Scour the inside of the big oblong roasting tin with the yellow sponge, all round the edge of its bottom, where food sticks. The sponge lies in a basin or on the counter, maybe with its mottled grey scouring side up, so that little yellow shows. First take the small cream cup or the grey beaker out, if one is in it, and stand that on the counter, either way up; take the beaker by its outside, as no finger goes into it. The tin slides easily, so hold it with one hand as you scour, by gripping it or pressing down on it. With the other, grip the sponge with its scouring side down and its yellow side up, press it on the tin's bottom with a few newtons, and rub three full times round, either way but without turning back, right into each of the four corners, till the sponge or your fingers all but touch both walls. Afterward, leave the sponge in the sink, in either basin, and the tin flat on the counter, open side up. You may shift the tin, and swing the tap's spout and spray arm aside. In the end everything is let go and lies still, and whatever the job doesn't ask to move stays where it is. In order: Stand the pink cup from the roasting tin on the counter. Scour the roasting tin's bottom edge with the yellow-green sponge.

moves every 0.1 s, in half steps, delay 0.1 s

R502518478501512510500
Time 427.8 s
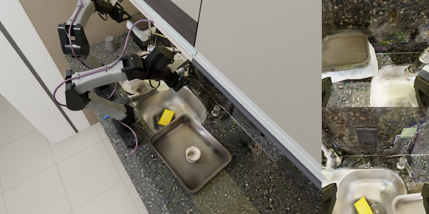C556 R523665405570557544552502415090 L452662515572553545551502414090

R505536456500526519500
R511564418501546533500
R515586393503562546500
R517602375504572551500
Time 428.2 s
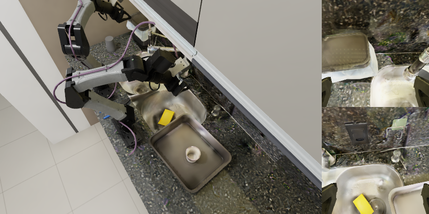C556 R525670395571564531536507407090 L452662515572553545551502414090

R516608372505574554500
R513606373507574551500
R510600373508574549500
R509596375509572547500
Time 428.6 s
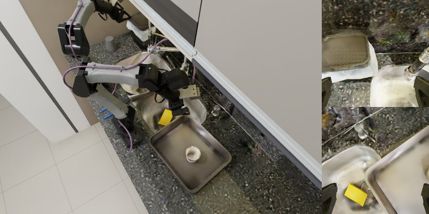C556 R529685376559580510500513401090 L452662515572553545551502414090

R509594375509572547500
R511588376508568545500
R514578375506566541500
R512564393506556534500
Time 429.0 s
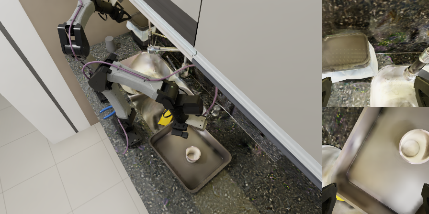C556 R531704354533594496457512411090 L452662515572553545551502414090

R509554410503548530500
R505534438503534523500
R503522453502524515500
R496510472501514510500
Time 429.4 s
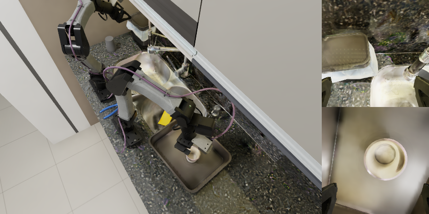C556 R534712343521598494440507420090 L452662515572553545551502414090

R492504486500510507500
R491500495500506507500
R493500496499504506500
R493500496500504504500
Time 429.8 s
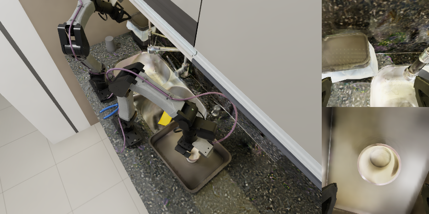C556 R534713340519598493437507423090 L452662515572553545551502414090

R492502498500504504500
R494502499
R497500498
hold
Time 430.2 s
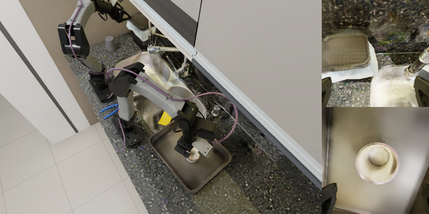C556 R533713340517598493436506423090 L452662515572553545551502414090

hold
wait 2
R510522499499498497500
R520544498497498493500
R523574497499498495500
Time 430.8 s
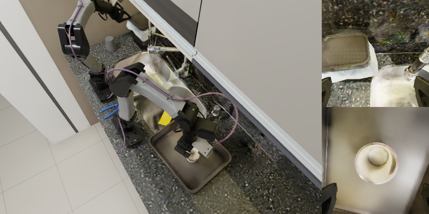C556 R534714340517598492436505424090 L452662515572553545551502414090

R521594501
R517582499499498497500
R516564500498498496500
R514536499499496495500
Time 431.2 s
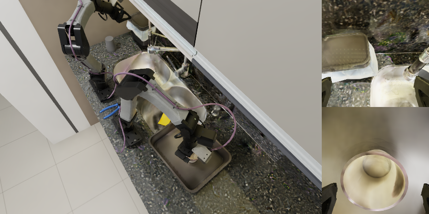C556 R534727340515599494435505424090 L452662515572553545551502414090

R511524502
R506516506
R500514507
R500514507
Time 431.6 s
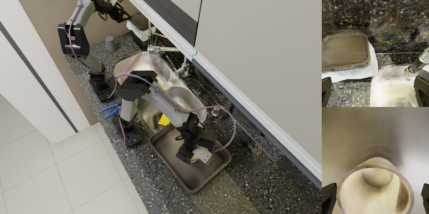C556 R536729339517598493435505424090 L452662515572553545551502414090

R499512509
R498512508
R498512508
R498510508
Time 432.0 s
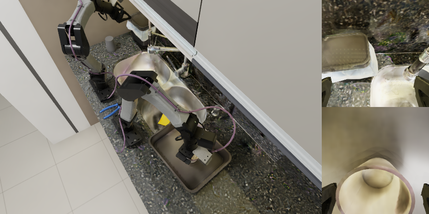C556 R535730339517598493435505424090 L452662515572553545551502414090

R501504505
R504502505
R502502504
hold
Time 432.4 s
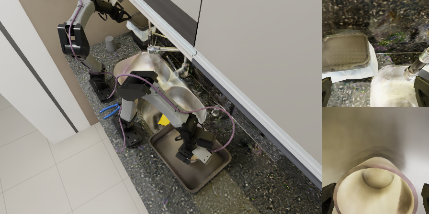C556 R536730339517598493436505424090 L452662515572553545551502414090

hold
hold
hold
R499500502501500503495
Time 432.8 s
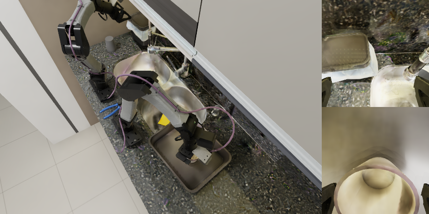C556 R536731339517598493436505423090 L452662515572553545551502414090

R499500502501500503495
R499500502501500503490
R500496500500502500490
R501494498500502500490
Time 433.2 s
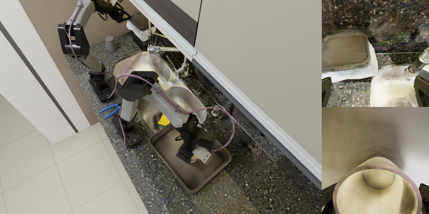C556 R535731340516598493437505423078 L452662515572553545551502414090

R501496498500502500490
R501496498500502500490
R503494499498502499490
R504494498498502499490
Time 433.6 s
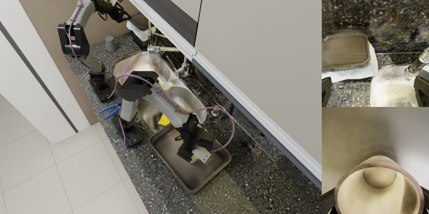C556 R535731340516599493437505423065 L452662515572553545551502414090

R504496498498500499490
R504496498499502497495
R504496498499502497495
R493476503501502503495
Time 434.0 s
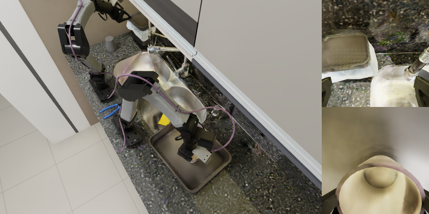C556 R535731340516599493436505423064 L452662515572553545551502414090

R484456507503500507505
R485414505503500507500
R487378502
R502380462498510499500
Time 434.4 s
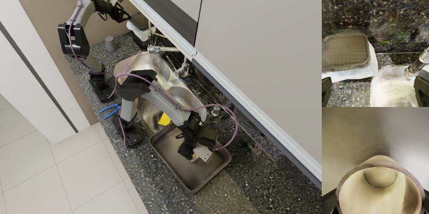C556 R536722340514599494436504423064 L452662515572553545551502414090

R513404424499520497500
R513458384501528503500
R514502364505532508500
R514530364507528511500
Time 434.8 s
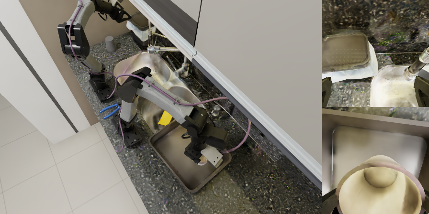C556 R542708323518598489427506432064 L452662515572553545551502414090

R514532367507526511500
R524520363504524505500
R527514360502522501500
R526540378500516500500
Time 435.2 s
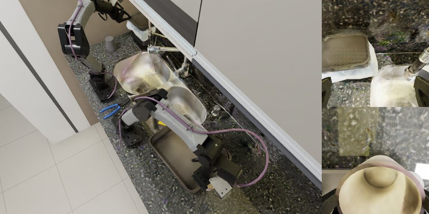C556 R549711298516598487418506443064 L452662515572553545551502414090

R522570401500512500500
R506600450502506504500
R500614477
R497590493502500501500
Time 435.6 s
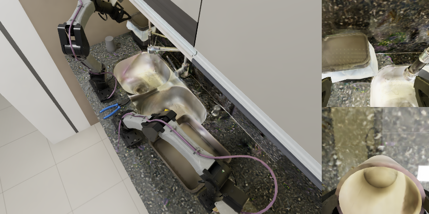C556 R551721286515598487415506448064 L452662515572553545551502414090

R497566493500500500500
R501542491
R500532493500500500500
R497526493
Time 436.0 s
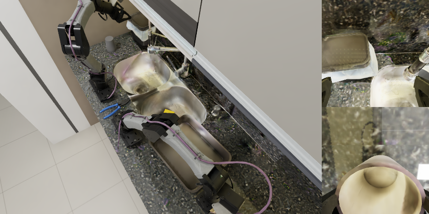C556 R551729287514598487415505448064 L452662515572553545551502414090

R496526495
R496524495502500501526
R496522495502500501526
R496520495502500501516
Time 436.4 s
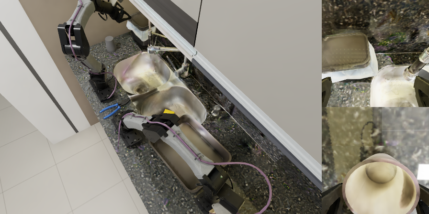C556 R551729287514598488415505448081 L452662515572553545551502414090

R496518495
R497518498
R497514501
R498508499
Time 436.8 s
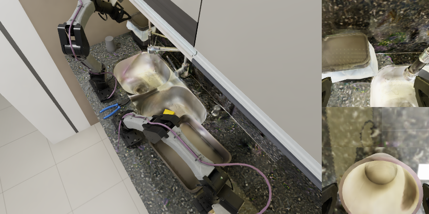C556 R551731287513598488415505448088 L452662515572553545551502414090

R496504500
R495504501
R495504501
hold
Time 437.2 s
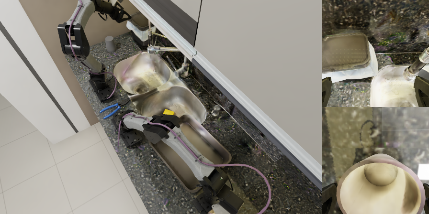C556 R550732287513598488415505448088 L452662515572553545551502414090

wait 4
R497484505
R491470511502500504500
R490438513
R491408511499498502500
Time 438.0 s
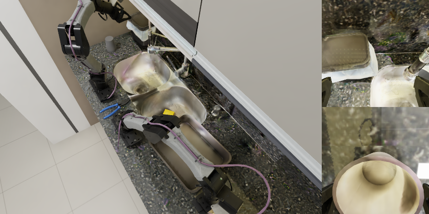C556 R550732287512599489415505448088 L452662515572553545551502414090

R487392537495488497500
R474394571494478499500
R454408612495466501500
R456420632493458500500
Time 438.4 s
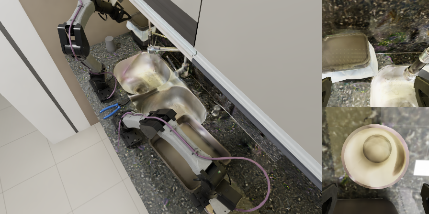C556 R543721296510599492418503442088 L452662515572553545551502414090

R456440644495450501500
R457452642495448501500
R455458638495446501500
R452460639496444502500
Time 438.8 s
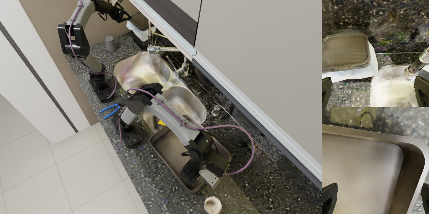C556 R535716318507600495433501425088 L452662515572553545551502414090

R449460640496440502500
R446462640496438502500
R438466642498432503500
R437466641499430506500
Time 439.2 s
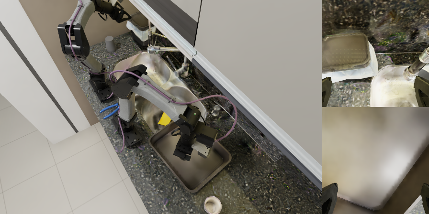C556 R526712344507600497464500407088 L452662515572553545551502414090

R432468641498424508500
R429470642499418509500
R429476635498414508500
R430478626498414508500
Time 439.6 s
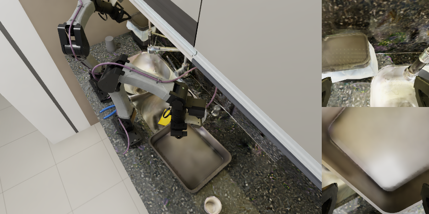C556 R517708369505600500507499400088 L452662515572553545551502414090

R440488620496414507500
R447496615495414504500
R459522615496414502500
R469544614497416498500
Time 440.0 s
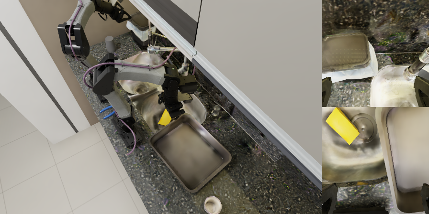C556 R509709390502600501554500416088 L452662515572553545551502414090

R488578607499428495500
R506604599501438491500
R522626583501454491500
R533630578503464488500
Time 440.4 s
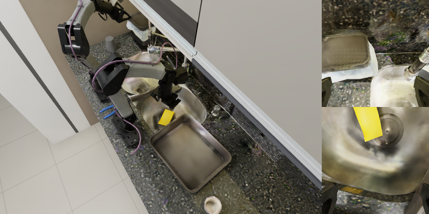C556 R504723404498600500579501438088 L452662515572553545551502414090

R538632574505470487500
R538632574505472487500
R532614563504476489500
R526596555503480490500
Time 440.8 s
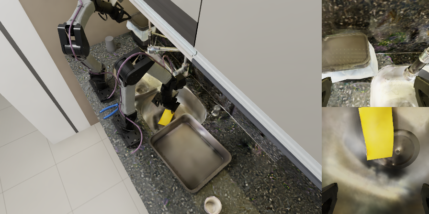C556 R505746413496600497588502452088 L452662515572553545551502414090

R520564540503486490500
R513542529501490494500
R514518520501494494500
R512504514501496494500
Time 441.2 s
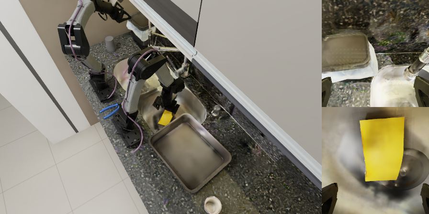C556 R506759417496600497591502458088 L452662515572553545551502414090

R512496512501496494500
R510494511
R507494509
R505494508
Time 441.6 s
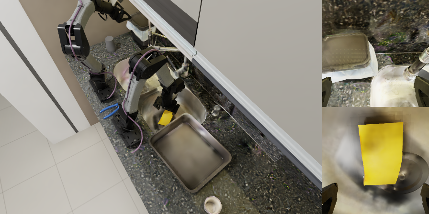C556 R507759418498600498591501459088 L452662515572553545551502414090

R504496505
R502496504
hold
hold
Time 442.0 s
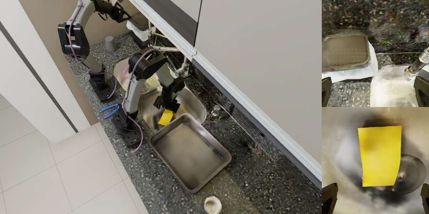C556 R507759419499600498592500460088 L452662515572553545551502414090

hold
hold
hold
R503520495500502500500
R509544493499504497500
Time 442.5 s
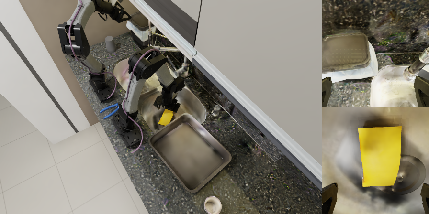C556 R507759419499600498592500460089 L452662515572553545551502414090

R506572490497504498500
R501592482496504500500
R500580484
R500562488499504497500
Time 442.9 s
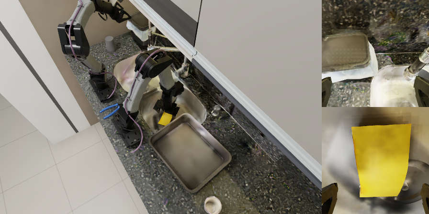C556 R506770417497600494592500460089 L452662515572553545551502414090

R502538492
R502526492501504498500
R501516491
R497514489
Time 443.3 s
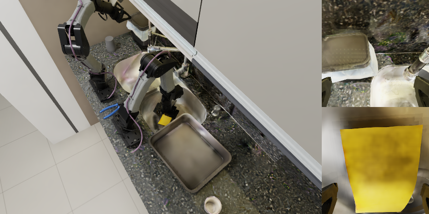C556 R507774417498600494592499460089 L452662515572553545551502414090

R496512491
R496510491
R494510490
R494510490
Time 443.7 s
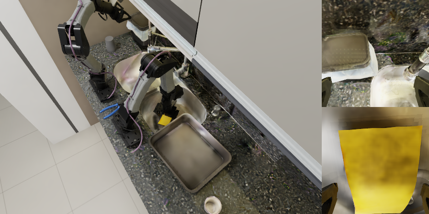C556 R507774417499600495592499460089 L452662515572553545551502414090

R496508491
R495506492
R498502496
hold
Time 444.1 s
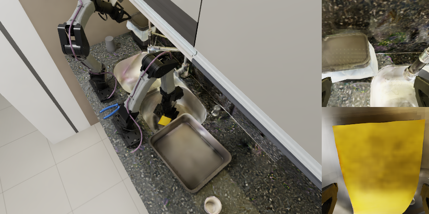C556 R507775416498600494591499459089 L452662515572553545551502414090

hold
hold
R498500499500500500490
R498500499500500500490
R490478494498500503480 L509512477488496497500
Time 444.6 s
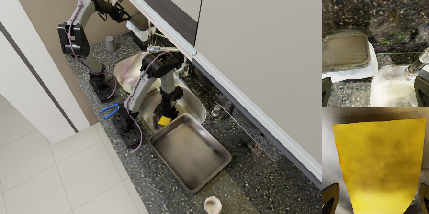C556 R506775416498600494591499459082 L452662515572553545551502414090

R486454489494500506480 L517524452475494495500
R478404482493504508480 L535542407460492493495
R477360479494506506480 L547552374450494491495
R465332465495510504480 L553558357444498492493
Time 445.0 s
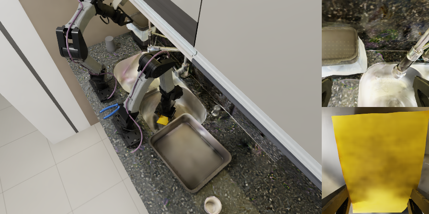C556 R504769414496600492591501458056 L456666507574555539551492414087

R448328446493514508480 L550560358442498496495
R427334424490520513490 L552564361442504500494
R416338415488522516490 L551566363443508506500
R420342412488530516490 L552564366446510512494
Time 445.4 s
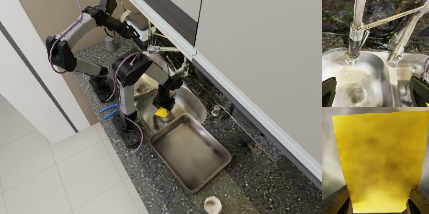C556 R501738408500600496587498450055 L468675479578561513541466416078

R424342413491538515490 L553562369450514514500
R459358413495560509490 L555560370454514519494
R483376411498578503490 L559556374458514519500
R506412413500590504490 L563552375463512522495
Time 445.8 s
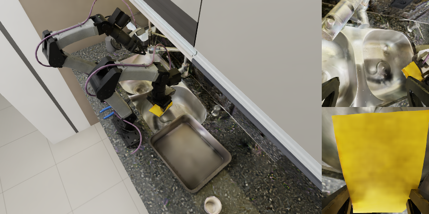C556 R497718397499600496573498432055 L476683457572568487532451419072

R518440420501592503490 L568556375465508523500
R530462430503594499490 L568556375470502526494
R541474436504594498490 L570554374475498527500
R553482434505594496490 L572548375477492526494
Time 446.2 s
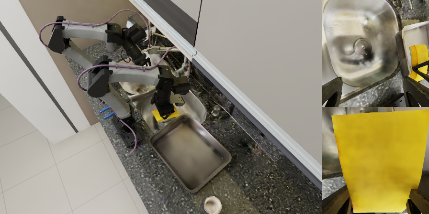C556 R502710382496600496530498405055 L485694433556575465530442425065

R564486431505596496490 L576544373480488525500
R575488426504596493490 L581534372485482521495
R585490420503598490490 L582530370486480520500
R592490413502596489490 L572526387490478517495
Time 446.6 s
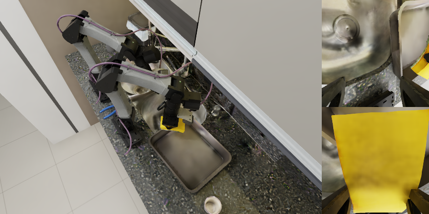C556 R511710369493600499479498402055 L494705409540581457540442429058

R596490406500596488490 L563524407494478515500
R590490416500582488490 L547514437497480510500
R579488426500570488490 L537508454497486505500
R561486448501550491490 L522502478499490502500
